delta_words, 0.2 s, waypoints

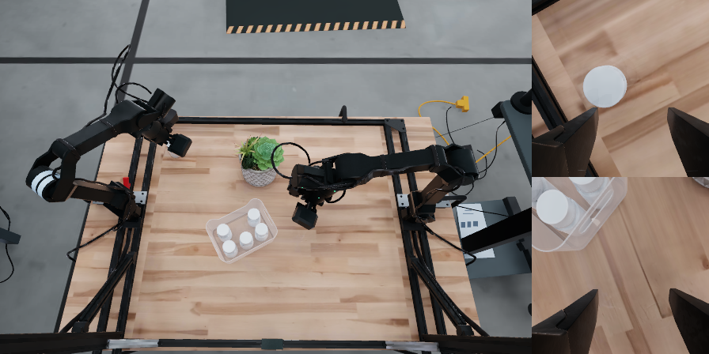R 112 908 330, -36 93 -2, 36 16 92, 47. L -304 930 550, 12 96 23, 89 0 -46, 46. Camera 1046, 1 91 42, 100 -1 0

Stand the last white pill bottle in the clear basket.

R right 0 tipaway 0 close 1 L left 4 up 1 away 5 tipaway 0 close 1
